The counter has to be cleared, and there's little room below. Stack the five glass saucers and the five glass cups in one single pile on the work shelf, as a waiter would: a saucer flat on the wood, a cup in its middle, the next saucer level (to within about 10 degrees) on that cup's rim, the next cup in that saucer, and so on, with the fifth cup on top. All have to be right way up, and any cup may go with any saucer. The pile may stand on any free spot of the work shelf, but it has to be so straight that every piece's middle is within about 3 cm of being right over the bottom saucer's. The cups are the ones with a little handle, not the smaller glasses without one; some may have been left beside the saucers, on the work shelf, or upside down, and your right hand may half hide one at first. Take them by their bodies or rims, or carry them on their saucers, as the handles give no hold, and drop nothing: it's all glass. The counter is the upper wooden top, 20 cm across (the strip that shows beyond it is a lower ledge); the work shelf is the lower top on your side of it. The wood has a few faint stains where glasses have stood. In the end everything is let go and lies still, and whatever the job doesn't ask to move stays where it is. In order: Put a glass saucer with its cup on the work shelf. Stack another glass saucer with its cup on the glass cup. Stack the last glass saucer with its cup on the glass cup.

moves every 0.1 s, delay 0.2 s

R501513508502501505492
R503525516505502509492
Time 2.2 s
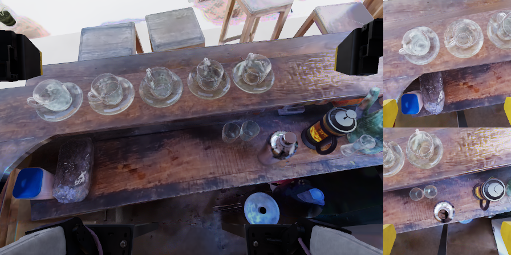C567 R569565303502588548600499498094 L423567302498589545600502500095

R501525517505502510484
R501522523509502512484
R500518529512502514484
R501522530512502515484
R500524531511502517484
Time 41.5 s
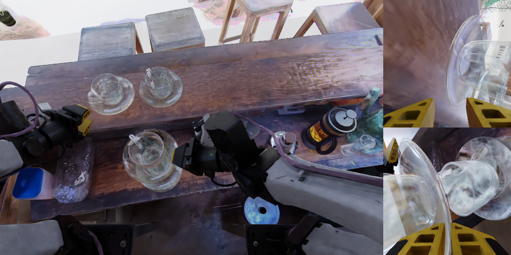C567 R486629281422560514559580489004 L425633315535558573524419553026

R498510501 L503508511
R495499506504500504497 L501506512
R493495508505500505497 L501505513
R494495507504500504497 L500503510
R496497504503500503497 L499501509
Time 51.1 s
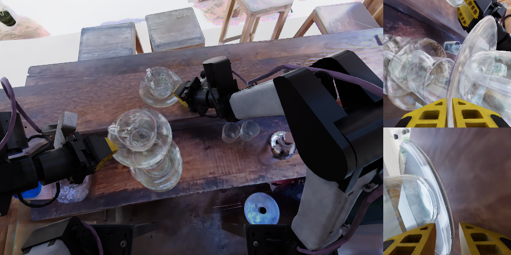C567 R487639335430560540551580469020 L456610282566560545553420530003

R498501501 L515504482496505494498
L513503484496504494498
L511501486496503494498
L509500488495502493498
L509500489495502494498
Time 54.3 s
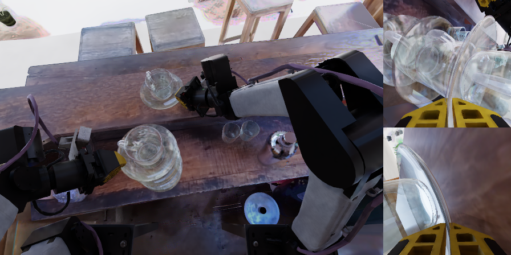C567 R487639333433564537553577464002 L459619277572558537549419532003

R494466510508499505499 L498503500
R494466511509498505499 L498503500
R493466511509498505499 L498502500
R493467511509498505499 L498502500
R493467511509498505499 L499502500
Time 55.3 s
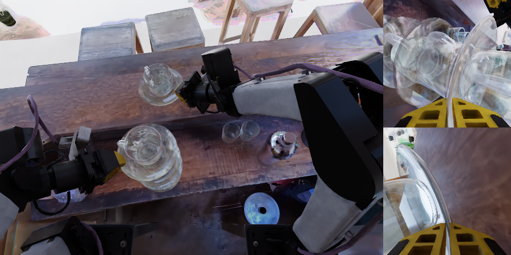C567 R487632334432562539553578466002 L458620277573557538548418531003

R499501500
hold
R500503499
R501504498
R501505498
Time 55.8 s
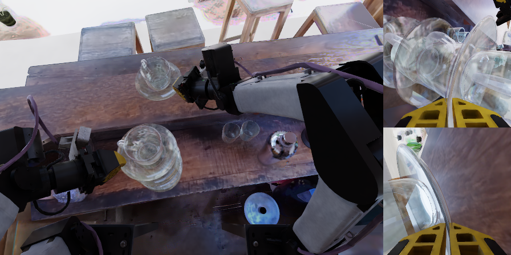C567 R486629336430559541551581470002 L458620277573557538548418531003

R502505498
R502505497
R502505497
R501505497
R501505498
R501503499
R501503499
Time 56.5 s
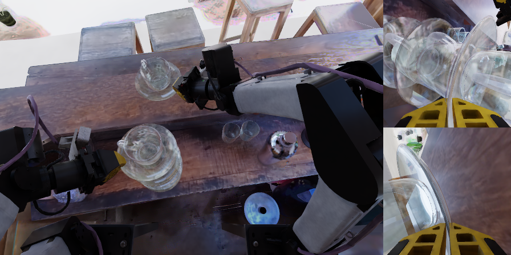C567 R486629335430559541551581471002 L458620277573557538549418531003

R501503499
R500493496499498500499 L499500500499499501526
R500482494499496500499 L499500499499500501526
R500468488499492500499 L499500499500500501518
R499454484500488500499
R497455489501490501499
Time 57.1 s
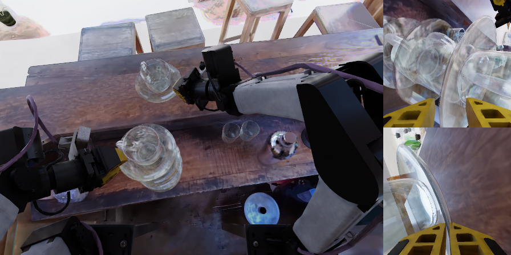C567 R486630334430560538552580470002 L458620277572557539548418531027

R497451489502489502499 L496498498
R499453486501488501499 L492495496
R501462484498489500499 L492494496
R500458480498487500499 L490490494
R500454477499485500499 L489489491
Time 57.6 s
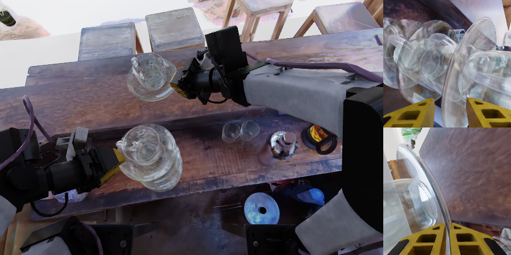C567 R485616329425559530555581478002 L457619277571558540549418530028

R501460477498487500499 L490489491
R501459472498486501499 L484488497499503499500
R501460466498484501499 L477487503499503498500
R501465466497485500499 L475487507500503499500
R500468459497484501499 L475489509500504499500
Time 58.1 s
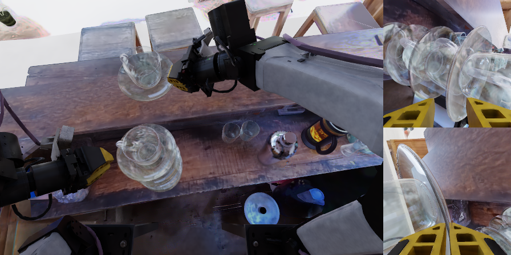C567 R484603323422559519558581488002 L450616277570558541549419532028

R499472452497483501499 L476490509501504500500
R500476445496482501499 L472489512500503500500
R498480454496486501499 L481492507499503499500
R498485451495486501499 L485494505498503499500
R500490451495487501499 L489495503497502498500
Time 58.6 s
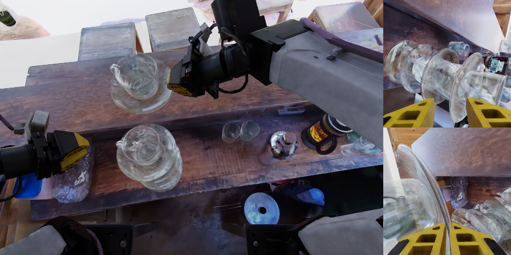C567 R485595312420560507560580499002 L437612284571558541549418530028

R502494450494487500499 L487495504497501498500
R502495452493488500499 L488495504497501498500
R501495463493491500499 L494497500497501498500
R502499467493493500499 L497497498497501497500
R503501470493494500499 L499498497496501497500
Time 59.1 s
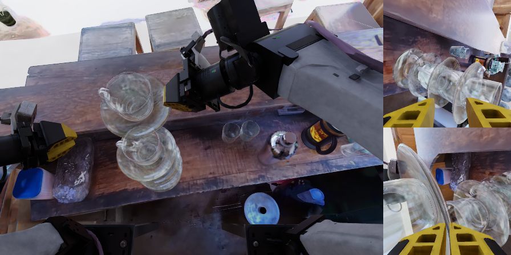C567 R484592300420560498559580508002 L431611288571558540551419528028

R503502470493494500499 L498498497496500497500
R502500472493494501499 L498498498496500497500
R501499474493494501499 L499498497496500497500
R501498475493494501499 L499498497497500497500
R501498475494494501499 L499498497497500497500
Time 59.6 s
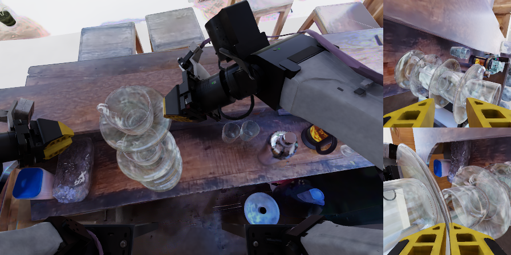C567 R484593294420560494559580510002 L430610289571558540551419528028

R502499474493495501499 L499498497497500497500
R502498476493495501499 L500498497496500497500
R502497480493496501499 L501498496496500497500
R501496484494497501499 L501498496496500497500
R502496484493497501499 L501498496496500497500
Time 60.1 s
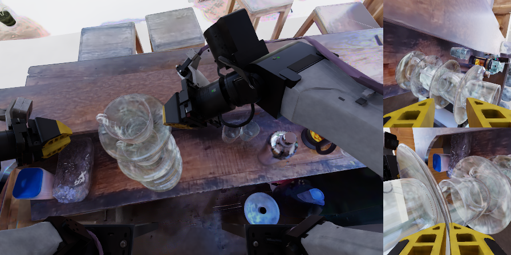C567 R484594291421560491559580512002 L429610290571558540551419528028

R502496484493497501499 L501499496497500497500
R502496484493497501499 L502499496497500498500
R501497486494497500499 L502499497
R501498489495498500499 L501499498
R501500493497499500499
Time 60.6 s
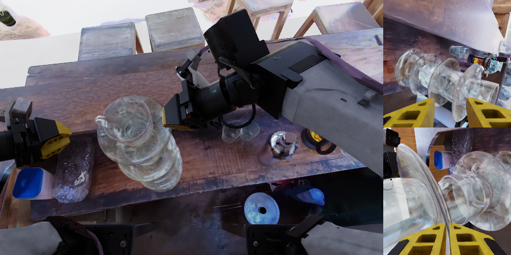C567 R484593289420559489558581511002 L429610289572558539549418530028

R501500498
hold
hold
hold
hold
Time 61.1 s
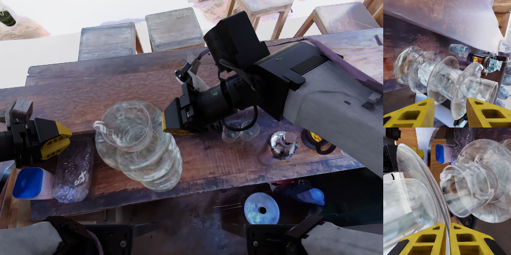C567 R484593287420558486558581509002 L429609288572558538549418531028

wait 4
R500507502498500499499
R501513502497500499499
R501517502496500499499
R500519502496500500499
R499515504497500500499
R499512506
R498510506
R498512505
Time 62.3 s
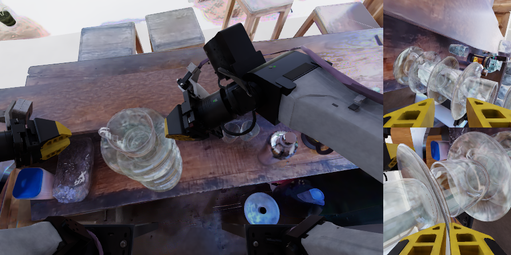C567 R485597286421559483559581506002 L429609288572558538549418531028

R498515505498499501499
R498515505
R498511505
R499507504
R499504504
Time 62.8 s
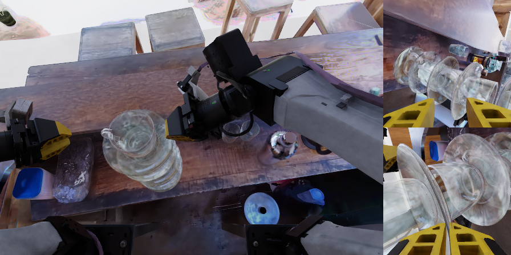C567 R484600286421558483559581505002 L429609288572558538549418531028

R499504504
R499505503
R499505503
R499504503
R499503502
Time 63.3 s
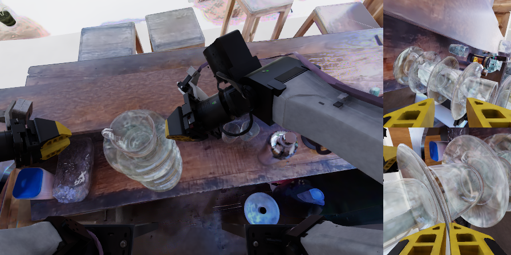C567 R484601287420558482558581506002 L429609288572558538549418531028

hold
hold
hold
hold
R500500500500501499527
R500500500500501499527
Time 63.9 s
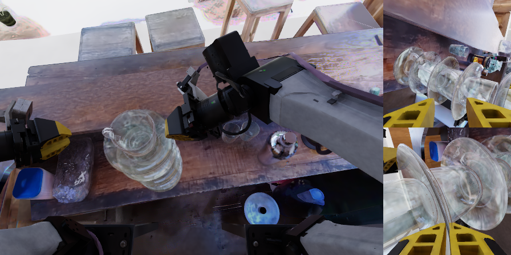C567 R484602287420557482558582505002 L429610289572558538549418531028

R502502500500501498518
R504504500500502496500
R511500502499502496500
R519494503499502496500
R530486505500502496500
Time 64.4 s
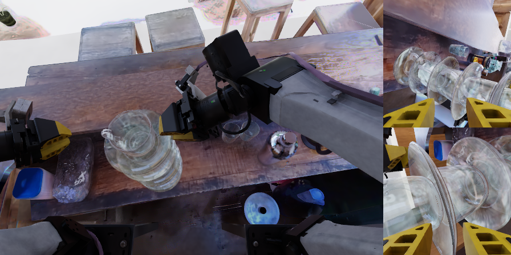C567 R483601287419555481555583506027 L429610289572558538549418531028

R536479504
R534480498
R527484492500497498500
R520490488498496498500
R516493489498497499500
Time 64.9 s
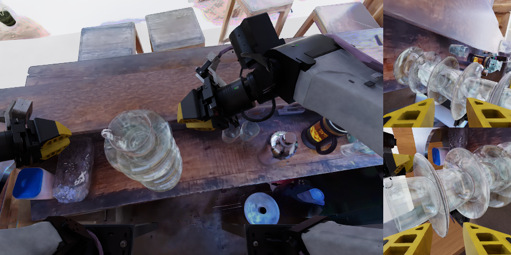C567 R494595292419557486557582505027 L429610289572558538549418531028

R514493491498498499500
R513494492
R511492493
R511492494
R510493494
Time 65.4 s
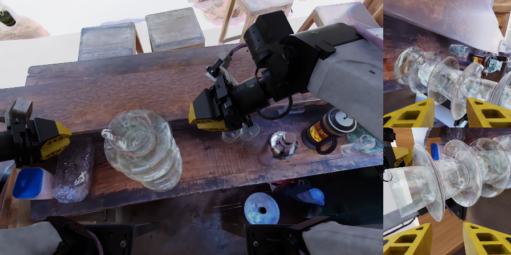C567 R499593290420557483557582505027 L429610289572558538549418531028

R508494494
R505496494
R503496494
R503496495
R503496496
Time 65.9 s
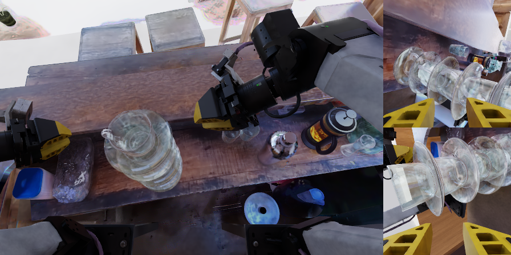C567 R501592290420557483557582505027 L429610289572558538549418531028

R503496496
R502496497
R502498497
R501499498
hold
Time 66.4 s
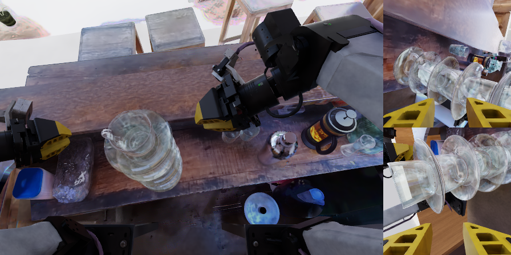C567 R502591289420557482558582505027 L429610289572558538549418531028

hold
hold
hold
hold
hold
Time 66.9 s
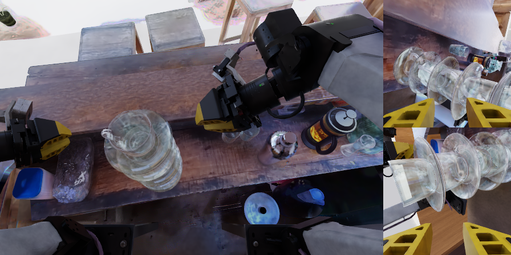C567 R502591289420557482558582505027 L429610289572558538549418531028

hold
hold
hold
hold
hold
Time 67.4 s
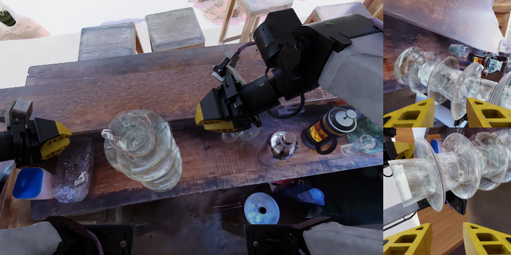C567 R502591289420557482558582505027 L429610289572558538549418531028

hold
hold
hold
hold
hold
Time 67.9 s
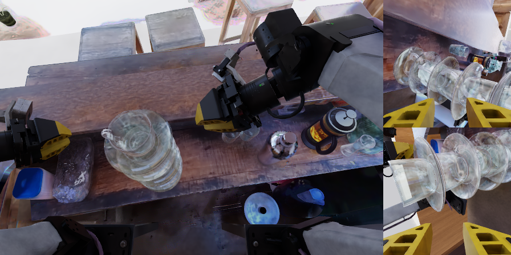C567 R502591289420557482558582505027 L429610289572558538549418531028

done
